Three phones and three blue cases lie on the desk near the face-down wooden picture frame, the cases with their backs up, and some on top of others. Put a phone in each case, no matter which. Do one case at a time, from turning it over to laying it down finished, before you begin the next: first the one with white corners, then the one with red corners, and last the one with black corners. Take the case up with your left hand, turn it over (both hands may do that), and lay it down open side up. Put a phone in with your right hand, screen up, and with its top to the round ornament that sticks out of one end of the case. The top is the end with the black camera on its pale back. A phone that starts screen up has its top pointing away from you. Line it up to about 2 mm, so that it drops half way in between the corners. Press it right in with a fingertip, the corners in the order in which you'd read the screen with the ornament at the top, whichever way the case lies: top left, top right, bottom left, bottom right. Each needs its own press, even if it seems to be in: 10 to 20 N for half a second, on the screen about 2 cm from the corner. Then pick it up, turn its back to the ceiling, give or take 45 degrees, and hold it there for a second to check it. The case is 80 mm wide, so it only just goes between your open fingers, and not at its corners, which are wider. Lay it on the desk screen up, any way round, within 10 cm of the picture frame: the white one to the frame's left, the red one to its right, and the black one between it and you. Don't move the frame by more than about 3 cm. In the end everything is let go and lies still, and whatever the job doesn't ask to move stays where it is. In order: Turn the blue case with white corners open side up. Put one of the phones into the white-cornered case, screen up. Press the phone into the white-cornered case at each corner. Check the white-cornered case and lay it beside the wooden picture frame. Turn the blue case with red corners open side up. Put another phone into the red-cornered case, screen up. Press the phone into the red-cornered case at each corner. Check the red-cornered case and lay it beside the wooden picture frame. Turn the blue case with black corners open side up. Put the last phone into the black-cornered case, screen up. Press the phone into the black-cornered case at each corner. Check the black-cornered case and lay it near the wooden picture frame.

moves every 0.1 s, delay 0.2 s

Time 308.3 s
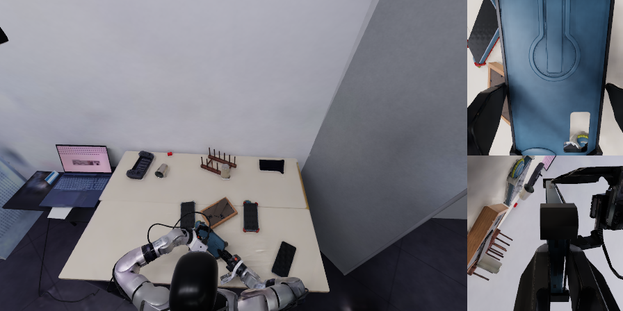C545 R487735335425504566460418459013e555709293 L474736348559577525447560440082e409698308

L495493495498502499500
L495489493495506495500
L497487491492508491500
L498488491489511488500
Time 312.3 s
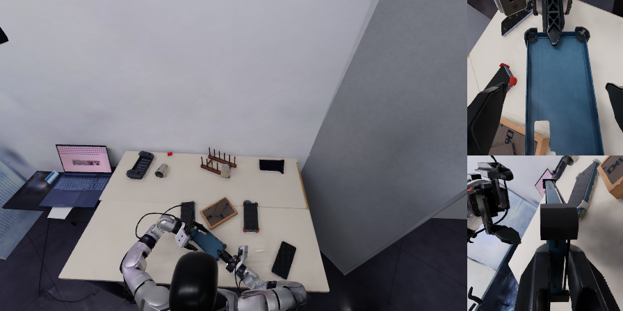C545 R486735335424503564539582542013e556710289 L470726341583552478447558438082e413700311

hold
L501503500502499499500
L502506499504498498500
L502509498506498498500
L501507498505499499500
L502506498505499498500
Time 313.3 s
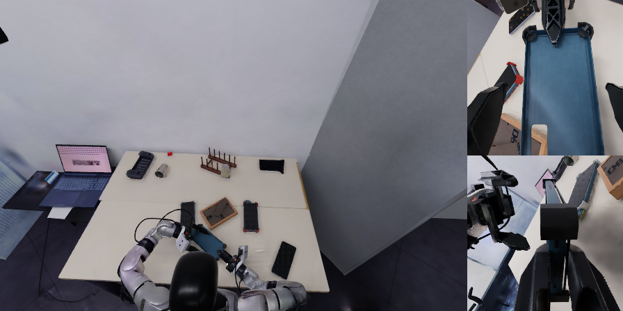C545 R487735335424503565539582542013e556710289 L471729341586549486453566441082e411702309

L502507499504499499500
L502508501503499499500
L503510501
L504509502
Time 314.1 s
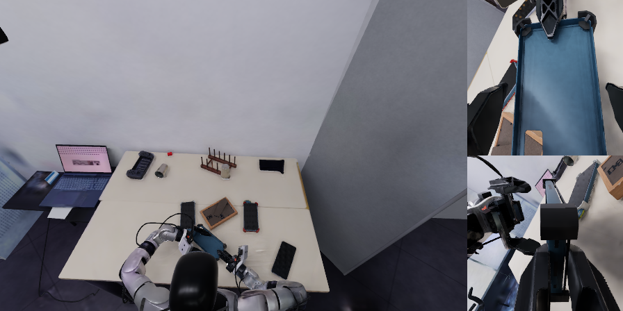C545 R487735335424503565539582542013e556710289 L474733341588547491457571444082e412705308

L502504504
L502502503
L502502502498500503500
L503503502495500505500
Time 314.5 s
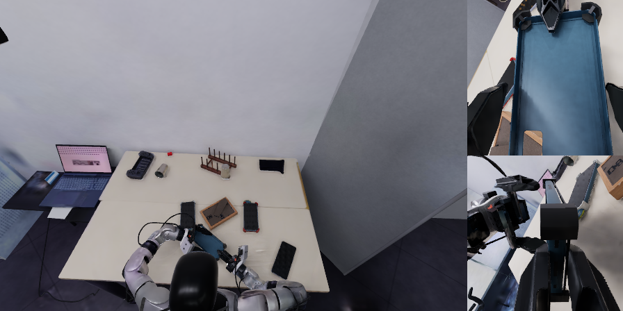C545 R487735335424503565539582542013e556710289 L475735343588546491457571444082e414706309

L504504502492500506500
L504504502491501506500
L503504502491500506500
L502504502492500506500
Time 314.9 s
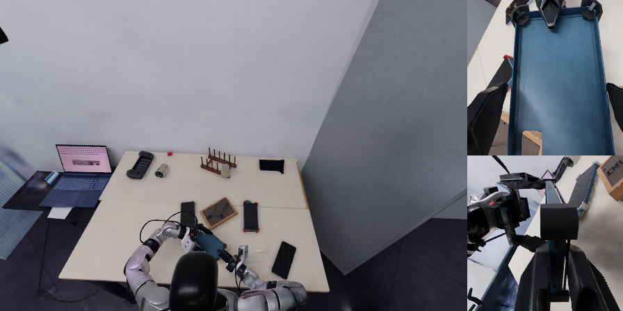C545 R487735335424503565539582543013e556710289 L475735343585551488452565441082e415705311

L502502501494499503500
L501502501497499501500
hold
hold
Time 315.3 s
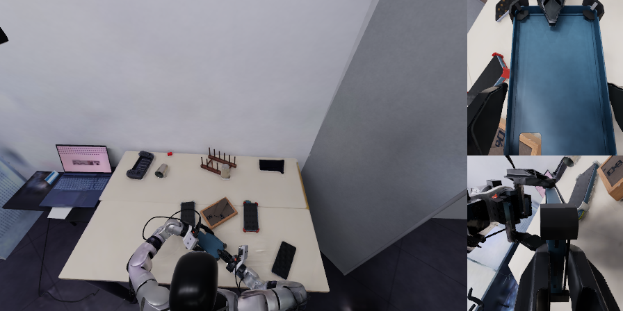C545 R487735335424503565539582543013e556710289 L476736344582555484449558437082e417705313

hold
hold
hold
L501500500500500500482
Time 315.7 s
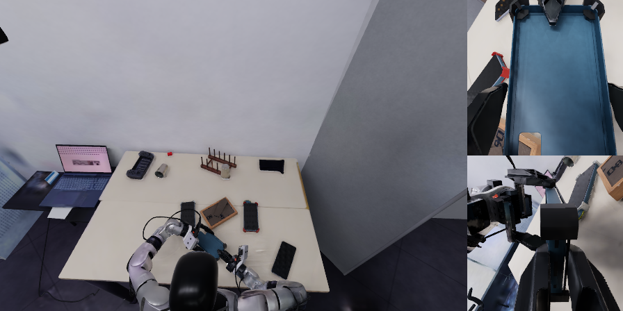C545 R487735335424503565539582542013e556710289 L476736344582555484449557436082e417705313

L501500500500500500482
L501499500500500500486
L501499500500500500486
L501499500500500500486
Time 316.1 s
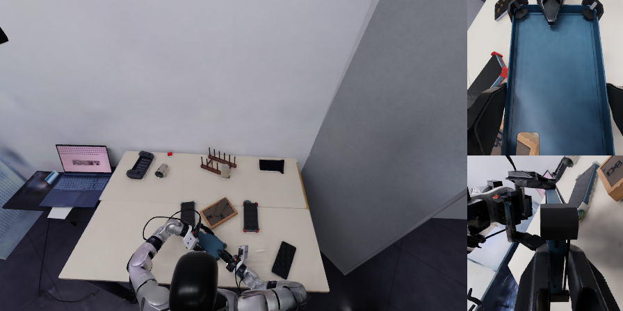C545 R487735335424503565539582542013e556710289 L476737344582555484449557436079e417705313

hold
hold
hold
hold
R499499500500500500528
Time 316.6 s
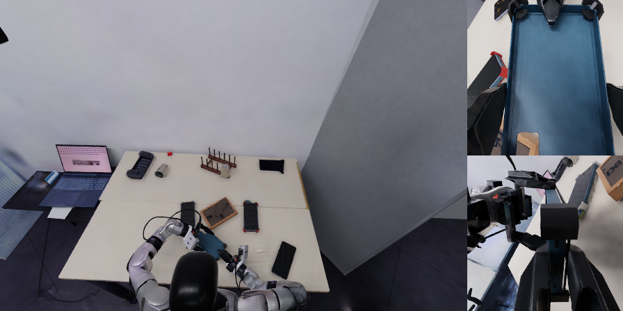C545 R487735335424503565539582542013e556710289 L476737344582555484449557436079e417705313

R499499500501500500528
R500499501501501500520
R501499502 L498502499
R502500502 L498501499
L499501499
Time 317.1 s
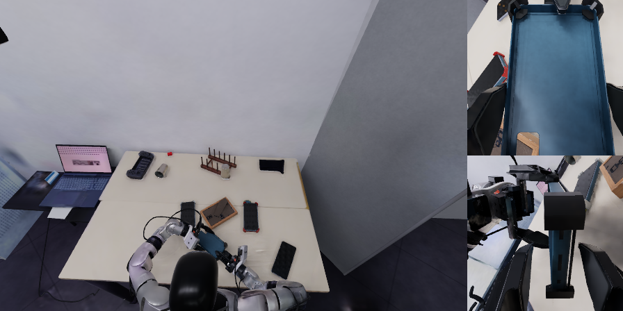C545 R486735335423502564538582543039e556710289 L476736344582555484449557436079e417705313

hold
R509500493
R518500485
R526498478500500500540 L501497501498498500490
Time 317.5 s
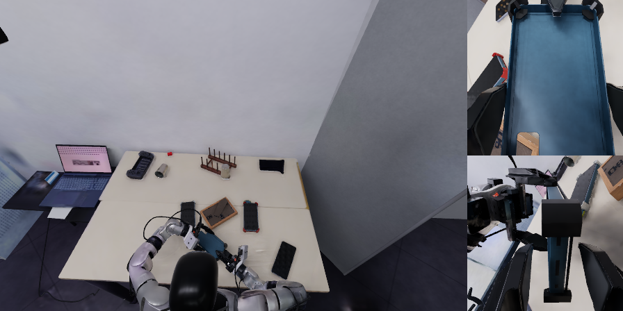C545 R487735335424503565539582543039e557709289 L476736344582555484449557436079e417705313

R529497476500500500540 L504494502496496500490
R521497482501499500529 L504494502496496500490
R521501488499502498511 L507491502494494500490
R526507493497505494500 L508488503492492501490
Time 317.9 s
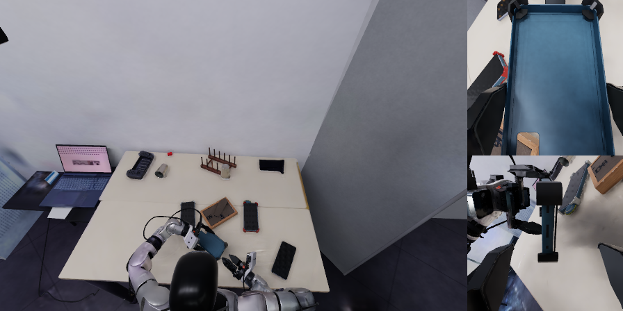C545 R496735328425504565541581542075e560703283 L477735344582555484450555433079e417704313

R531515500494509489500 L511486503490490501490
R529518508493511486500 L512488503488489501490
R529521513492513484500 L511492502488488502490
R531522514492514482500 L510494502488488502490
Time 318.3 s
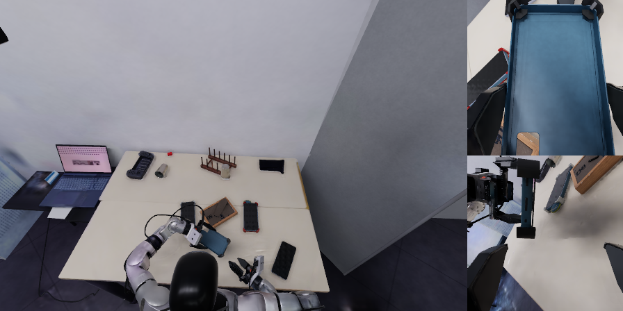C545 R505738326429513570550578537082e562698280 L479731345583555487456548424079e416702313

R533519513492514482500e502491495 L509499501488489503490
R535517512493514482500e502490495 L508503500488489504490
R535513512494513482500 L506509498488489505490
R536512512495513482500 L505512496488490506490
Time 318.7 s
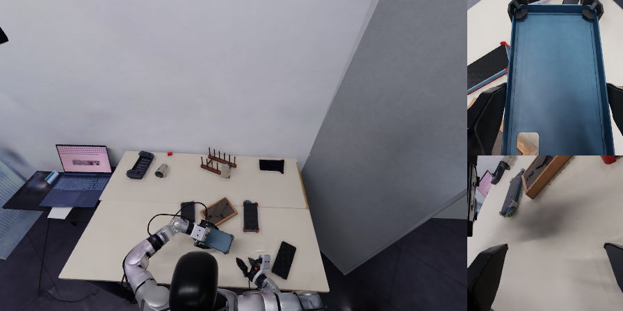C545 R516746330447534578571568519082e563695280 L483730345583556490466535413079e415699313

R538511509494514483500 L503517496489490507490
R540509507494514483500 L503521495489490507490
R542506506494515482500 L502526492490491508490
R543504504495516483500 L501529490489491508490
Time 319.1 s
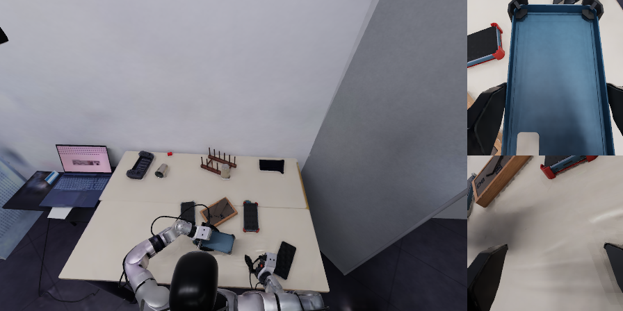C545 R528750333469549582585553501082e563692279 L484735344579561492476520405079e416699314

R543502502495516483500 L499532489490492508490
R544500502496516483500 L499532490491493508490
R544496500496516483500 L498531492494495507490
R542494499496515484500 L499527494495496505490
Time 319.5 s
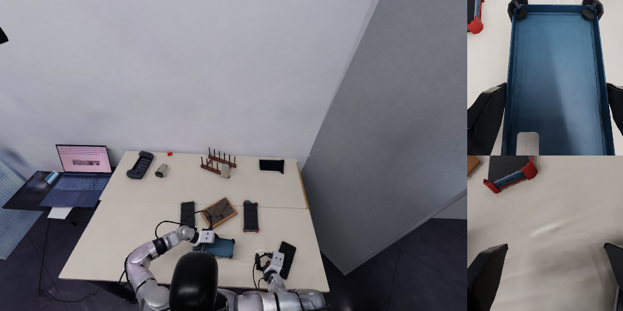C545 R542752334495558581592534481082e563689280 L484745341574567492485505401079e417701314

R530494499498510488500 L498519497498498503490
R525495499498509490500 L498514500
R524494498498509490500 L499511501501500502490
R524493499499508491500 L500510501
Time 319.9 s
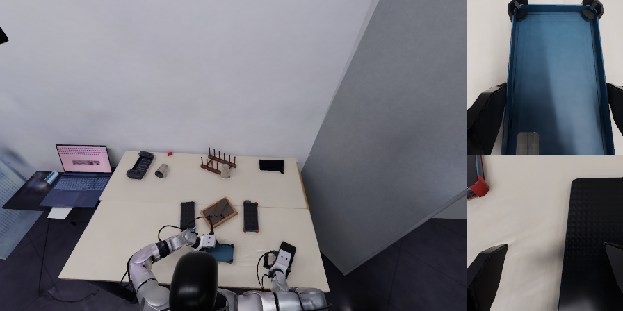C545 R554751333517561577592517466082e563686280 L484752338571570491489498401079e418704314

R520494499499507492500 L500509501
R515496499499505494500 L500507500
R515495500499504494500 L501506500
R514495500499503495500 L501505500
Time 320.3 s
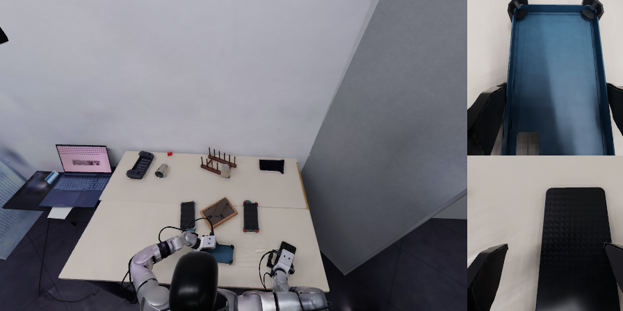C545 R560750332528561574590509458082e563685280 L484755338570571491490498401079e419705314

R514495500500504495500 L500505500
R515497499499505495500 L500506501
R515497499499505495500 L500506500
R514496499499504495500 L500505500
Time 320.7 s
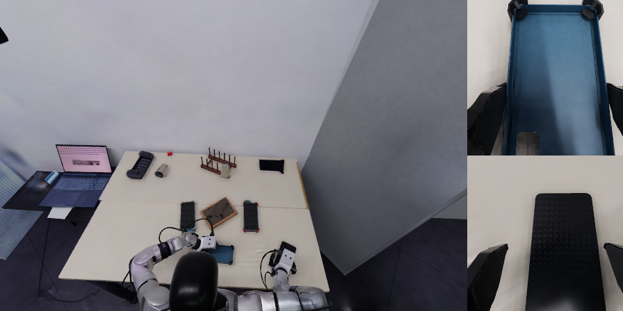C545 R562749332533560573589505455082e563684280 L484756338570571491490498401079e419706314

R512497499499503496500 L500504500
R510497500500502497500 L501503500
R508498500500502497500 L501502500
R507498500 L501502500
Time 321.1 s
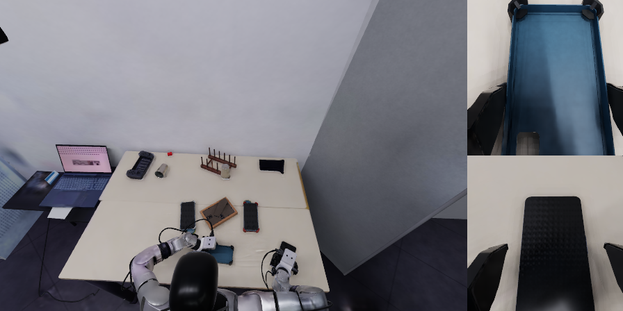C545 R565748332537560571588502453082e563684280 L484757338570571491490498401079e419707314

R507498500
R505498501
R504498501
R503498501
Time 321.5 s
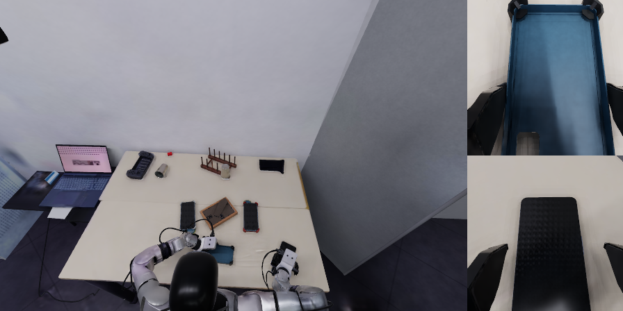C545 R566748331539560570587501451082e563684280 L484758338570571491489499401079e419707314

R502499501
hold
hold
hold
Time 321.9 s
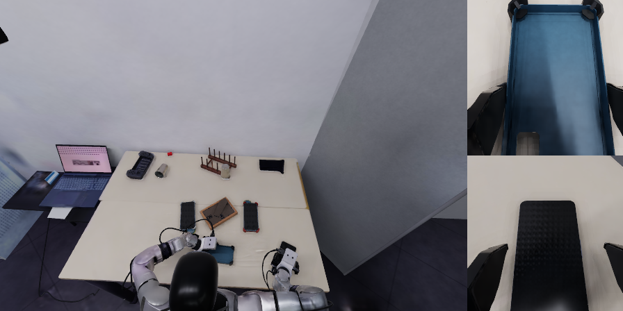C545 R566748332539559571587500451082e563684280 L484758338570571491489499401079e419707314

hold
L499501500499499500514
hold
hold
L502497500
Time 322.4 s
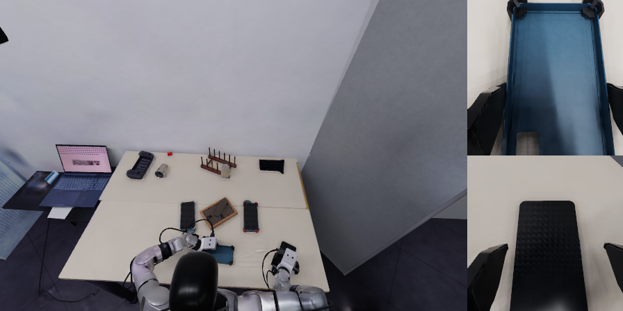C545 R566748332539559571587500451082e563684280 L484758338570571491490498401081e419707314

L502497500
L502497500
R500502501 L501493500
R500504504 L500490501
R500504504501500500500 L498485501
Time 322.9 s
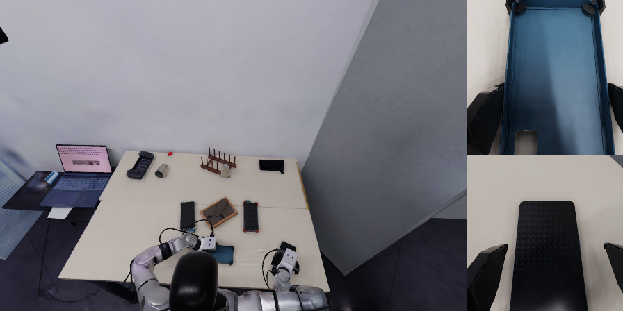C545 R566748332539559571587500451082e563684280 L484758338570571491490498401082e419707313

R499504503 L496482500500500498500
R499504502 L487480500499500495500
R498504502 L480479499498501491500
R498503503 L473479500498501487500
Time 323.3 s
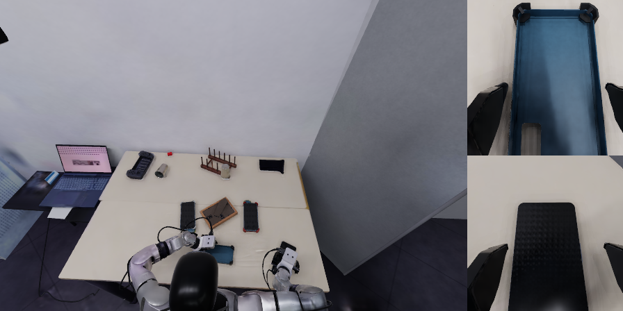C545 R567749333540558571587500451082e563685280 L482754339570571492490500401082e417705313

R498503503 L469480500498501485500
R498503502 L474484502499500488500
R497503501 L477485502500500489500
R497503501501500501500 L478487502499500489500
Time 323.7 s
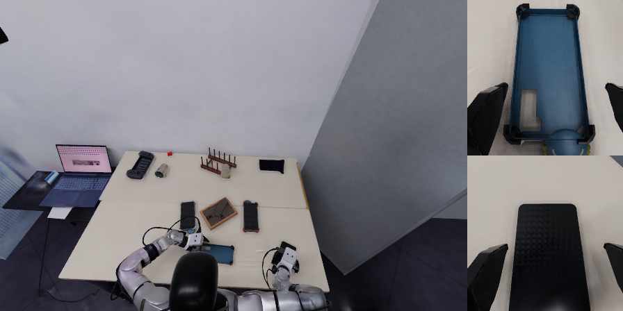C545 R567749334540558571587499451082e563686281 L472748339578561490489498401082e410703307

R498503502 L477488502499499490500
R498502502 L481489503499499492500
R498501502 L487492502500499495500
R497501502 L489494502500499495500
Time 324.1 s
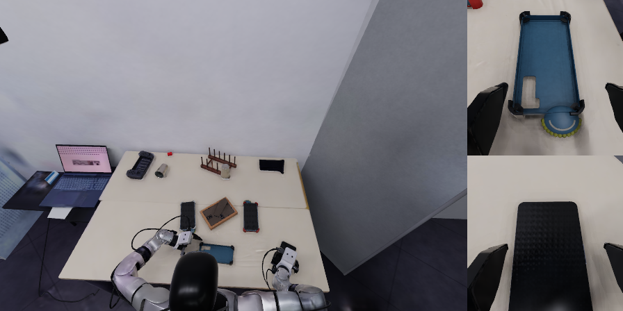C545 R567750334540558571587500451082e563687281 L464744339585552489488499401082e408703304

R497502503 L489495501499499496500
R497502503 L489495502499499496500
R497503502 L490495502499499496500
R498503502 L490496502499498496500
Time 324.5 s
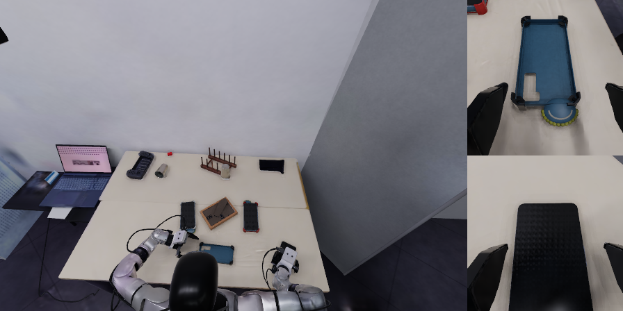C545 R567750334540558571587500451082e563687281 L461742339587548489487499401082e407703303

R498503502 L491496501499498496500
R497503502 L492496501499499496500
R497502502 L494497501
R497502501 L496498502
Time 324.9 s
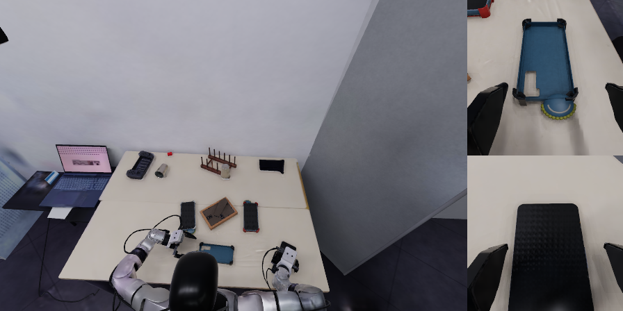C545 R567751335541558571587500451082e563688281 L458741339589544488488499401082e407703302

R498501501 L498499500
R498501501
R498501501
hold
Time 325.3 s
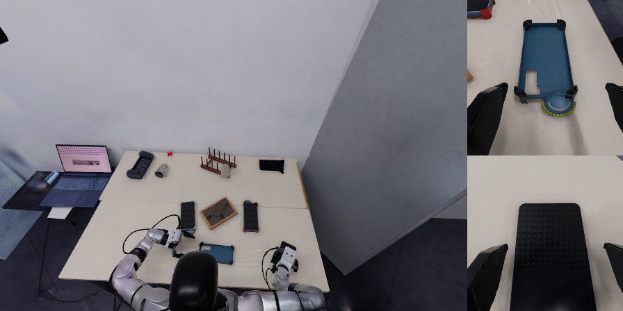C545 R567751335540558571587500451082e563688281 L457741339589543489488499401082e407704302

hold
hold
hold
R499503500499500502500
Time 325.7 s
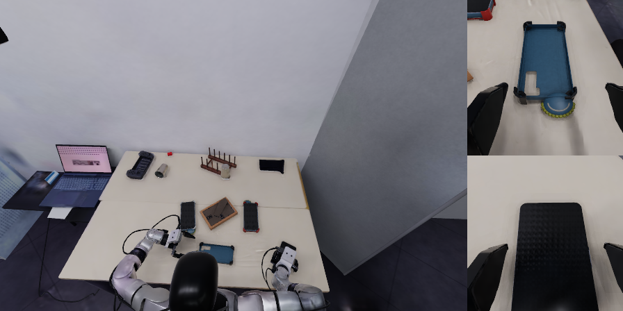C545 R567751335540558571587500451082e563689281 L457740339590542489488499401082e407704302

R499507500496500503500
R499510499495500504500
R499511499495500503500
R500508499496500502500
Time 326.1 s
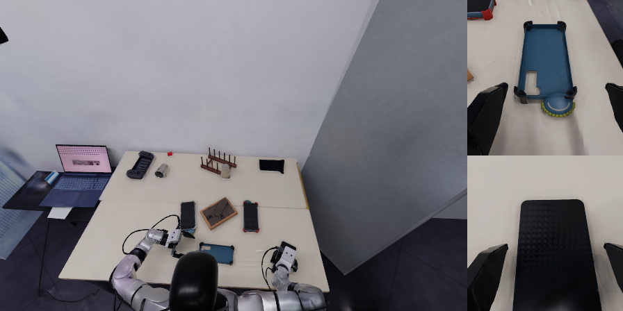C545 R566753335539560570587501451082e563689282 L457740339590542489488499401082e407704302

R500507500
R500507500498500501500
R501507500
R501507500498500501500
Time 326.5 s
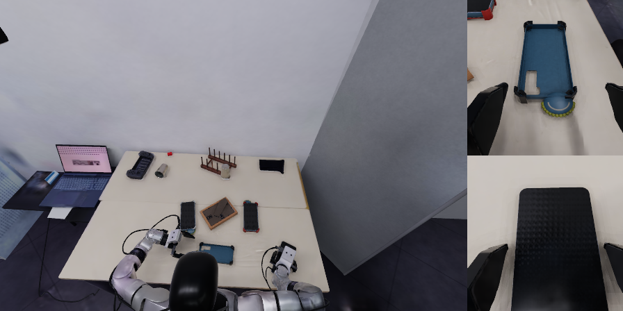C545 R566756335537564567587501451082e563689282 L457740339590542489488499401082e407704302

R501507500
R501505500
R500503500
hold
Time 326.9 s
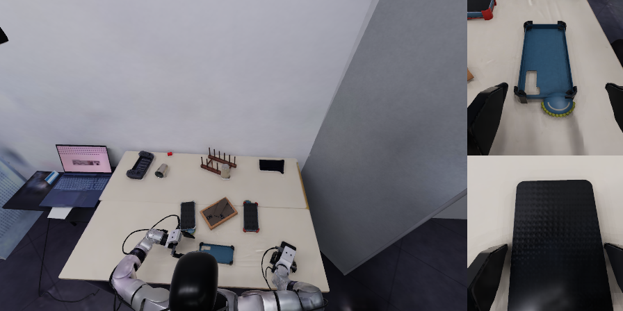C545 R566758335536566566587502451082e563691282 L457740339590542489488499401082e407704302

hold
hold
hold
R501500499499500500478
R500500499499500500478
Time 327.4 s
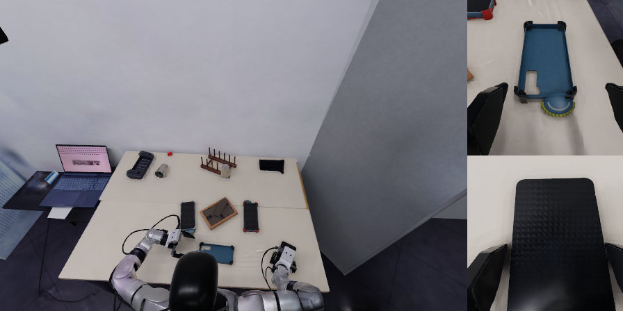C545 R566759335536566566587502451082e563691283 L457740339590542489488499401082e407704302

R500500499499500500486
R501500499500500500485
R500500499500500500485
hold
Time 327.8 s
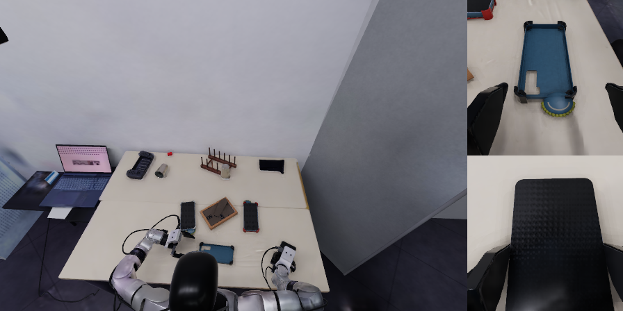C545 R566759335536566566587501451075e563691283 L457740339590542489488499401082e407704302

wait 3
R501494500
R501488500
R497481502501498500490
R492477505503495500490
R483479510505490499490
R476482514507485499490
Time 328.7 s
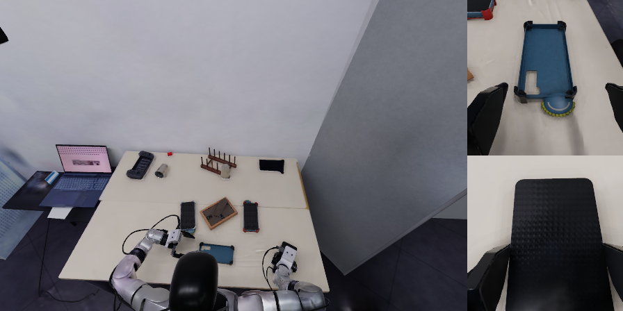C545 R566755334536567565587500451075e563688282 L457740339590542489488499401082e407704302

R469484517509480498490
R467485518511478498490
R465487517511477498490
R464488516511476498490
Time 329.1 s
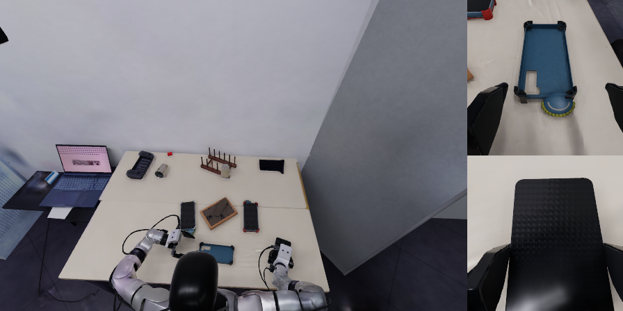C545 R559750337525563574594502467075e563685282 L457740339590542489488499401082e407704302

R465488515510476498490
R464489514509476499490
R462490512507476500490
R462491510506476500490
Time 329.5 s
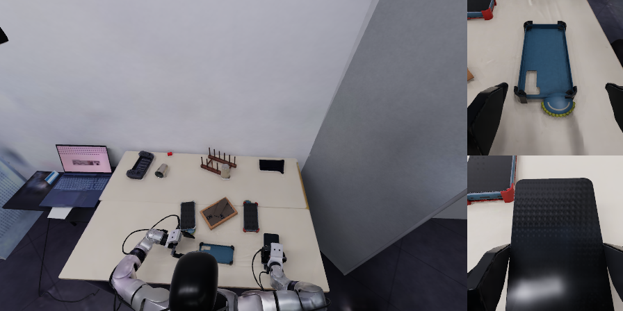C545 R547747342504554584600502494075e563686282 L457740339590542489488499401082e407704302

R461491509506476500490
R461491509506475501490
R461491508505475501490
R462491508505476501490
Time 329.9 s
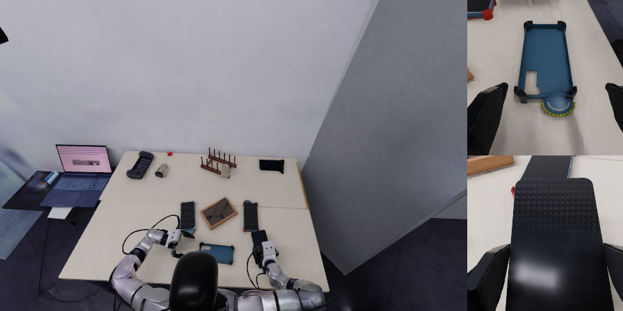C545 R535746344480550584598502522075e563687283 L457740339590542489488499401082e407704302

R461493505503476500490
R460494504502476500490
R461494502501476499490e498509507
R461495501501475499490e497511509
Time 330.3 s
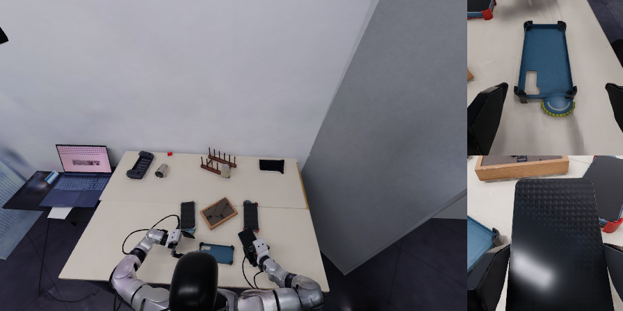C545 R522744346456548576587503549075e563689286 L457740339590542489488499401082e407704302

R462493502502476498490
R462493502502476498490
R462495499501477497490
R463497497500477496490
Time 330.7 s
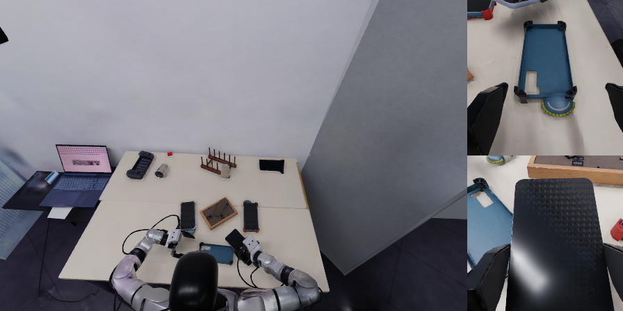C545 R509744345437551559569503572075e561692289 L457740339590542489488499401082e407704302

R464498496499477494490
R465500494499477493490
R466501493499478493490
R470501494499481494490
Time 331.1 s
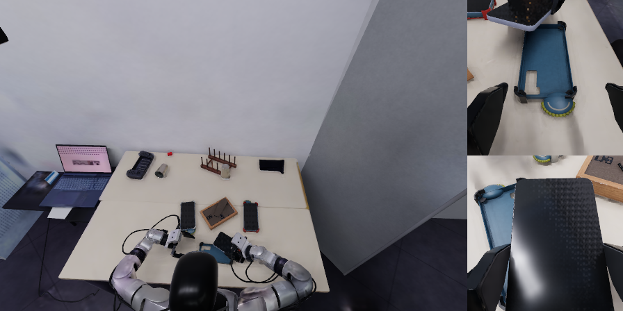C545 R496744343426555538546502589075e559695297 L457740339590542489488499401082e407704302

R477499496500486496490
R481499498501489497490
R482499500501490497490
R483498501501490498490
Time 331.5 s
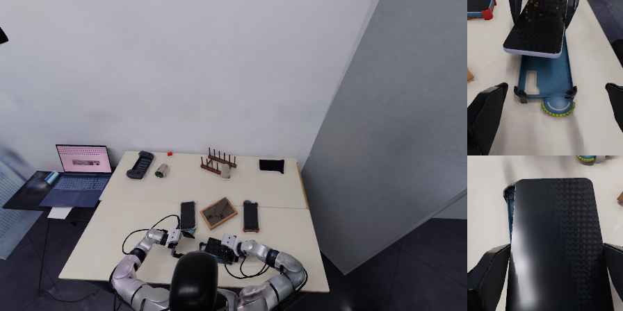C545 R487747340424562519527502596075e554697304 L457740339590542489488499401082e407704302

R486497502502492499490
R489496502502494500490
R489496503502496500490
R489497503503496501490
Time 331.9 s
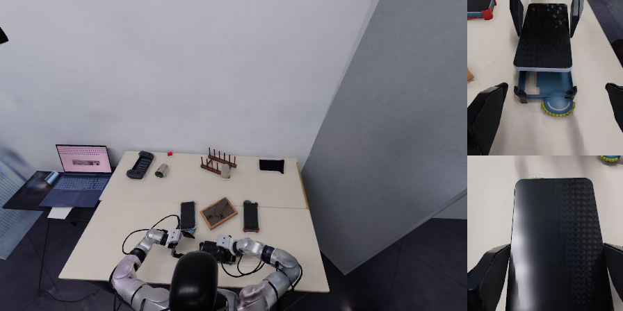C545 R483748338425565511517503598075e551698308 L457740339590542489488499401082e407704302

R489499503503496501490
R490498504503496501490
R490496504503497502490
R492493505503498502490
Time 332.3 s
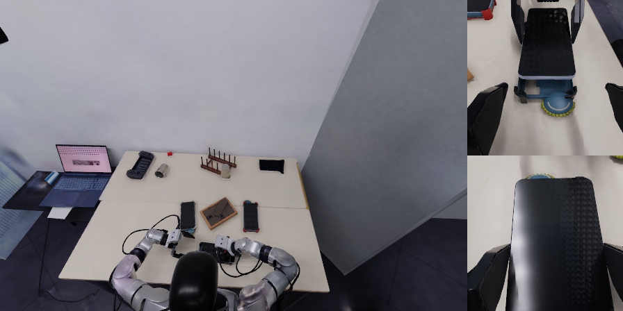C545 R482751338426567508514504599075e550699309 L457740339590542489488499401082e407704302

R492490505503498503490
R492490504503498503490
R492490505503498503490
R492490505503498503490
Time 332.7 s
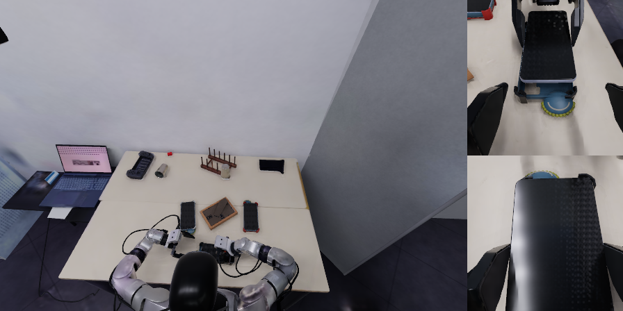C545 R482752338426567507513504599075e549700309 L457740339590542489488499401082e407704302

R494492504503499502490
R496495503
R497497501
R498498501
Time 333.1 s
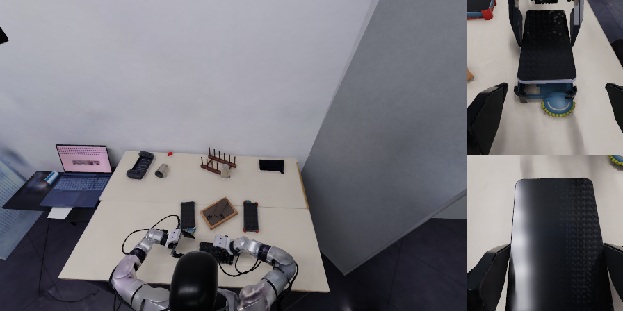C545 R480750338425566507511502599075e549700310 L457740339590542489488499401082e407704302

R499498500
hold
hold
hold
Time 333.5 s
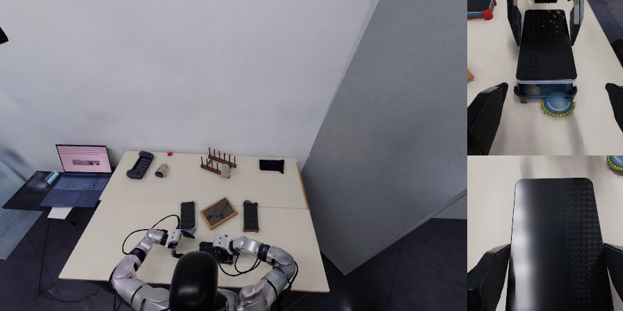C545 R480749339425565507511501599075e548700310 L457740339590542489488499401082e407704302

hold
R500503501
R498506501
R499506501
R500507500
R501509498
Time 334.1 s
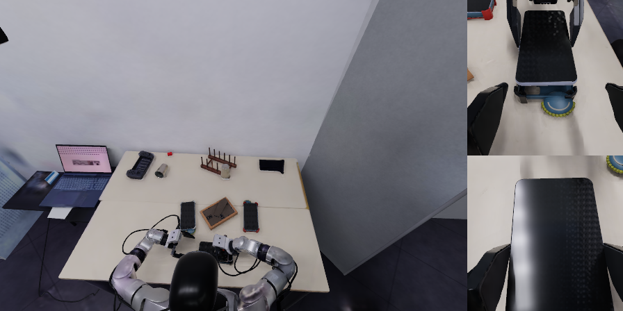C545 R479749339424565508511501599075e548700310 L457740339590542489488499401082e407704302

R501508498
R501506498
R501504498
R501504498
